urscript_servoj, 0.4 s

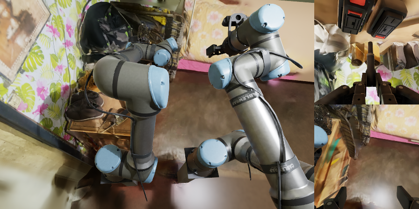R joints -72 -54 -112 -77 84 14, 375 -276 429, 48 2 -88, 3 -100 -1, 87. L joints -105 -114 -99 -80 145 63, 540 166 181, -1 83 -55, -100 -1 0, 19. Camera -169 31 988, 48 -3 -87, -5 -100 1
servoj([-1.2591, -0.9459, -1.9519, -1.3526, 1.4676, 0.2498]) # right
rq_move(2) # right
servoj([-1.8348, -1.9823, -1.7220, -1.3903, 2.5263, 1.1044]) # left
rq_move(200) # left

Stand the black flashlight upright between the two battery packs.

servoj([-1.8309, -2.0859, -1.7834, -1.2189, 2.5243, 1.1094]) # left
rq_move(255) # left
